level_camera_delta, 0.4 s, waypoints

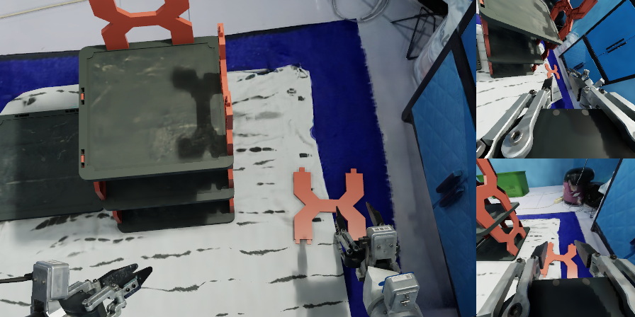R 205 1012 305, -14 43 89, 99 2 15, 55. L -137 813 157, 63 49 60, 73 -64 -26, 31. Camera 1188, 0 93 37, 100 0 0

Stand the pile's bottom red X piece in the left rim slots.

R515550497493508500501 L485511468492507493501
